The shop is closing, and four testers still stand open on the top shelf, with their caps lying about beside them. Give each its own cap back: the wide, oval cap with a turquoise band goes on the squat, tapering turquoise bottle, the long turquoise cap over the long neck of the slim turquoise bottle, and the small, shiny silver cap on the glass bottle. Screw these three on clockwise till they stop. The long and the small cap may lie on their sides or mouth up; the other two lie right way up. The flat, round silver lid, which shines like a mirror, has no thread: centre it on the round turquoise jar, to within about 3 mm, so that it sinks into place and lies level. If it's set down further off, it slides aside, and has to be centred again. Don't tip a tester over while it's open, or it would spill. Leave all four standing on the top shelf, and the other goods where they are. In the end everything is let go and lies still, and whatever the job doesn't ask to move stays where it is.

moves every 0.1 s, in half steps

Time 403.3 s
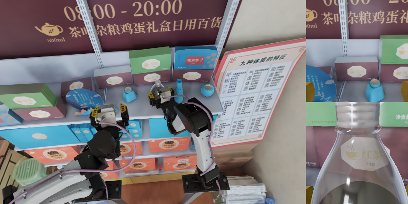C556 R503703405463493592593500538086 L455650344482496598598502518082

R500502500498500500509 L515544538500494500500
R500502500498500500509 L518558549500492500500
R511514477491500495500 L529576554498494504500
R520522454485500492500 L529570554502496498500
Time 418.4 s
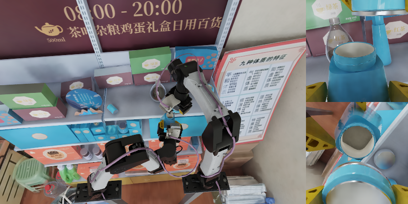C556 R524683362489599500435493576060 L516698353503495600599513498058

L500494500
L498496500
L498496500
hold
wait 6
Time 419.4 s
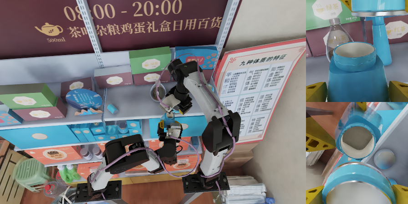C556 R524683362489599500435493576060 L516698353502495600599514498058

R480506483500502500509
R464510469
R462510469502502502500
R468510480504506502500
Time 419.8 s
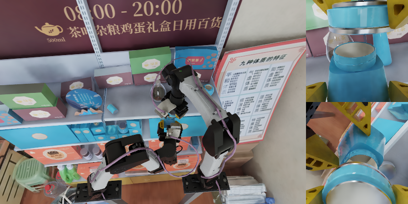C556 R520684357489599499433494574060 L516698353502495600599514498058

R477514489503510504500
R482520496502508502500
R488522502502506502500
R491520509504506502500
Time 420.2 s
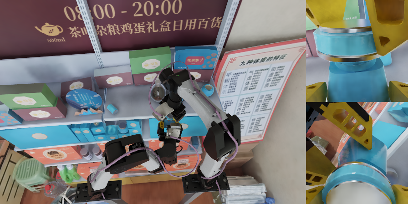C556 R517688355489599500434493575060 L516698353502495600599514498058

R493518509504506502500
R495516505
R496514501 L502496500
R496508499 L502496500
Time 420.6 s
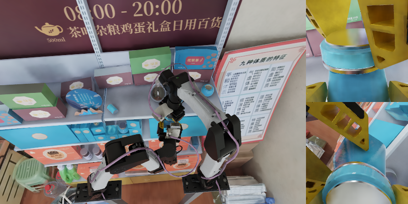C556 R517690356488599502435491576060 L516698353502495600599514499058

R498500500498502502514 L502498500
R500498502498502502507
hold
hold
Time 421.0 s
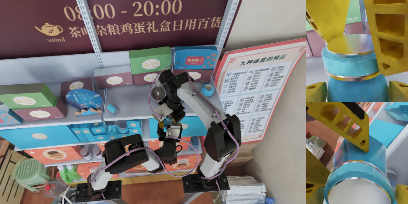C556 R517690356488599502435491576068 L516697353502495600599513499058

R500498502498502500495
R500498502498502500495
R500498502498502500495
R500498502498502500495
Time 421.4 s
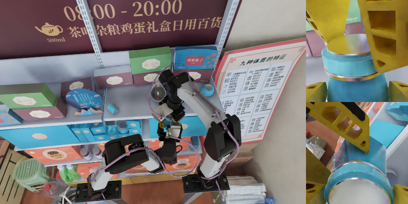C556 R517690356488599501435491576062 L516697353502495600599513498058

R500500502498502500495
R500502502498500500495
R500504502498500500495
R498504502500500500495
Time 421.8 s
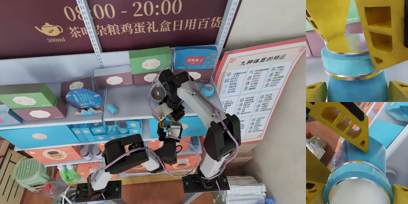C556 R517690356488599501436492576060 L516697353502495600599513498058

R498508502500500500509
R498514502
R498516502
R498514502
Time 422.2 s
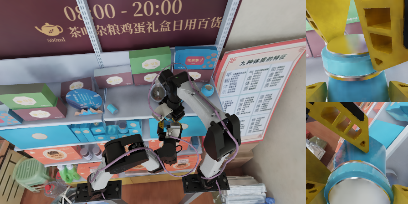C556 R517690356488599501436492576060 L516697353502495600599513498058

R500514502
R500512502496536501500
R500512502492570501500
R500512502488598502500
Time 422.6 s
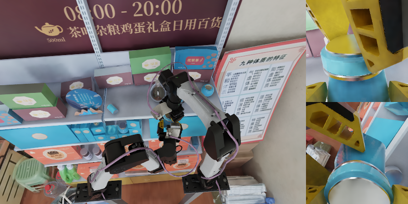C556 R516690356488599501450493586060 L516698353502495600599514498058

R500512500488612502500
R498512500486620502500
R498512500486622502500
R500512500484624502500
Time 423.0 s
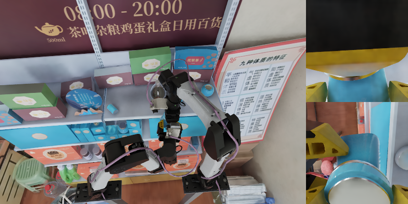C556 R516690356488599502504499600060 L516698353502495600599514499058

R500512500484626502500
R500512498484626502500
R500512498484628502500
R500512498484630502500
